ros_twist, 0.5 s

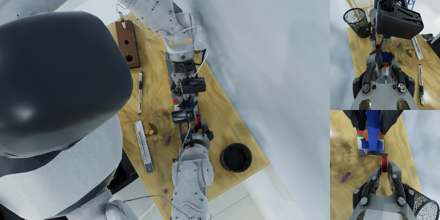R 333 -117 41, 45 48 -76, 89 -35 30, 16. L 328 -45 101, -32 -81 -49, -93 37 0, 13. Camera 155 -197 1359, 8 14 -99, 86 -51 0

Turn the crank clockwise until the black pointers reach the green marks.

right_twist: {linear: {x: 0.001, y: 0.000, z: 0.025}, angular: {x: 0.00, y: 0.00, z: 0.00}}
right_gripper: {position: 0.000}
left_twist: {linear: {x: 0.007, y: -0.003, z: 0.006}, angular: {x: 0.00, y: 0.00, z: 0.00}}
left_gripper: {position: 0.000}
